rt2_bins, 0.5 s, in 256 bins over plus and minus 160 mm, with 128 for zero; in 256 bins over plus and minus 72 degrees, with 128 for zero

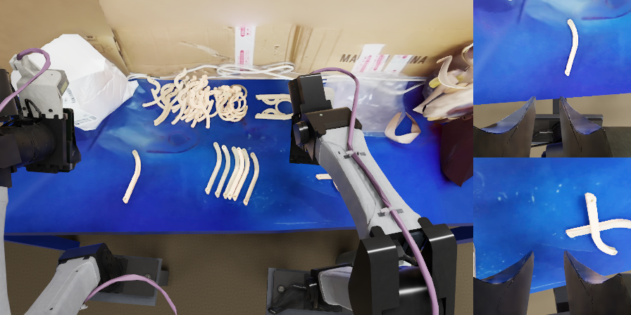R 278 -184 80, 31 -14 -94, -6 -99 13, 32. L 199 269 223, 50 -1 -87, 0 -100 1, 25. Camera 11 -41 815, 33 2 -94, 8 -100 1

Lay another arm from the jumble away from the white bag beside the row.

0 133 86 110 131 127 139 160 128 128 128 128 128 128 182
